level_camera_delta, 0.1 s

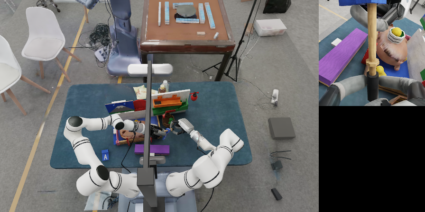R 78 1134 511, -87 48 -12, -31 -35 88, 15, tips 3 99 117, -12 115 148, -15 79 83, -30 81 74, -49 81 77. L 34 1045 444, 96 -18 -22, 26 86 44, 43, tips 6 88 128, 26 126 147, 27 71 84, 38 80 72, 51 86 60. Camera 1290, 0 85 52, 100 0 0

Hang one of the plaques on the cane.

R500499501500500500485t500500500i500500500r500500500l500500500 L500500500500500500504t500500500i500500500m500500500r500500500
